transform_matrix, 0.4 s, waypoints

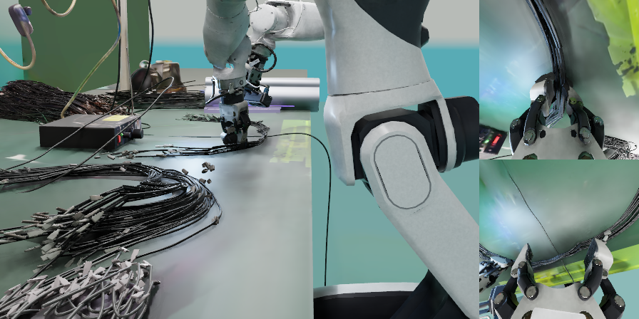R 267 -400 97, 37 -10 -92, -46 -89 -8, 100. L 259 -155 13, -12 -12 -99, -72 69 0, 12. Camera 194 1339 292, 4 -98 -21, -100 -4 0
right matrix: 0.811 -0.455 0.367 0.267 -0.451 -0.887 -0.103 -0.400 0.372 -0.082 -0.925 0.097; gripper: 0.100
left matrix: -0.683 -0.721 -0.118 0.259 -0.710 0.693 -0.124 -0.155 0.171 -0.001 -0.985 0.013; gripper: 0.012

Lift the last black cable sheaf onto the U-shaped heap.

left matrix: -0.667 -0.733 -0.133 0.258 -0.720 0.680 -0.137 -0.154 0.191 0.004 -0.981 0.025; gripper: 0.000
